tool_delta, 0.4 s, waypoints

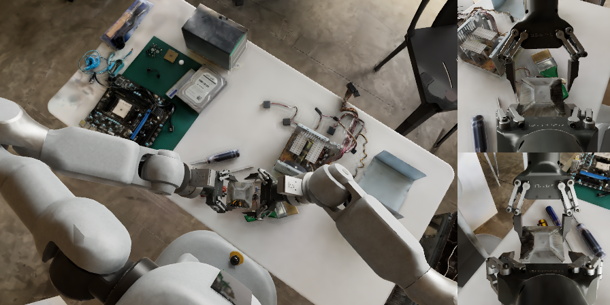R 43 1049 148, -64 76 4, 7 1 100, 95. L 21 1051 152, 59 81 -5, -9 0 -100, 73. Camera 1148, 0 97 26, 100 0 0

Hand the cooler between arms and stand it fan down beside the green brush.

R497500502500500500449 L500500500500500500459
